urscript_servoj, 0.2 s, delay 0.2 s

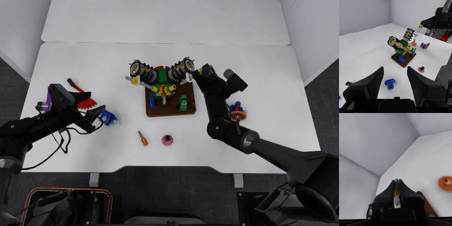R joints 43 92 -45 56 -46 6, 404 -124 252, 98 9 -18, -7 -70 -71, 10. L joints 21 66 -33 -74 53 105, 288 225 236, 65 -58 -49, -67 -74 0, 59. Camera -1 3 849, 39 -1 -92, 1 -100 2
servoj([0.7468, 1.5980, -0.7839, 0.9714, -0.7976, 0.1092]) # right
rq_move(230) # right
servoj([0.3699, 1.1470, -0.5818, -1.2878, 0.9313, 1.8263]) # left
rq_move(103) # left

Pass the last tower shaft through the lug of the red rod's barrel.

servoj([0.7879, 1.6418, -0.7850, 0.9632, -0.8219, 0.1343]) # right
rq_move(255) # right
rq_move(102) # left
